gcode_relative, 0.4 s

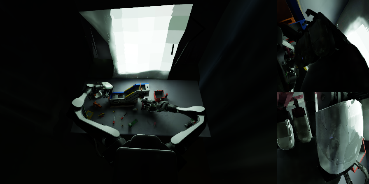R 434 32 86, 56 82 13, -9 -10 99, 16, tips 30 92 72, 33 50 76, 27 73 8, 43 70 -3, 56 69 -17. L 439 338 103, -37 -38 -84, 88 -42 -20, 0, tips 28 -81 75, 28 -54 76, 22 -72 16, 38 -71 6, 54 -70 -5. Camera -198 31 1221, 54 4 -84, 9 -100 2

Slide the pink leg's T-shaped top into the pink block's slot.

T1 G91 G1 X6.7 Y0.7 Z0.2 A0.0 B0.0 C0.0 S0.0
